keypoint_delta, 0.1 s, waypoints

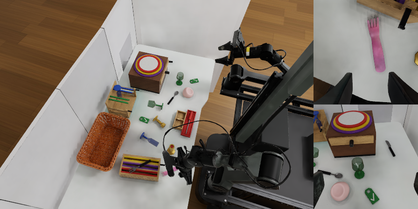R 338 825 820, -87 42 27, 32 6 94, 100. L 107 1000 250, -18 98 4, -23 -8 97, 41. Camera 1107, 0 85 52, 100 0 0

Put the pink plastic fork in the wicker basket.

L470529519524506487535500500
